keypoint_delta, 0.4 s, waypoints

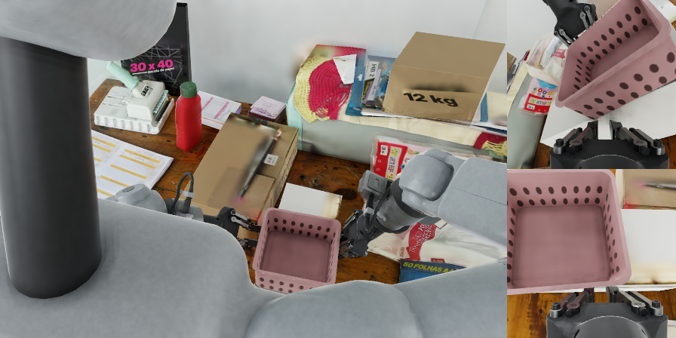R 158 856 583, -39 90 17, 27 -6 96, 20. L 27 851 617, 82 53 23, -21 63 -75, 19. Camera 969, 0 72 69, 100 0 0

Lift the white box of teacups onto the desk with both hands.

R485502503493495506489495498 L510504491508488497506493490
